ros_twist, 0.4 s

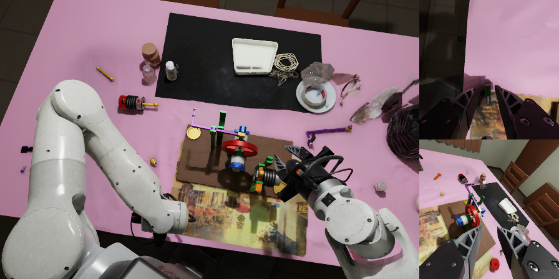R 404 -60 306, 44 62 -65, 89 -23 39, 27. L 111 149 27, -9 18 -98, 89 46 0, 27. Camera 152 -5 960, 28 17 -95, 53 -85 0

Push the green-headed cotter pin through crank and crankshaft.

right_twist: {linear: {x: 0.000, y: 0.000, z: 0.000}, angular: {x: 0.00, y: 0.00, z: 0.00}}
right_gripper: {position: 0.026}
left_twist: {linear: {x: -0.002, y: 0.005, z: -0.016}, angular: {x: 0.00, y: 0.00, z: 0.00}}
left_gripper: {position: 0.026}
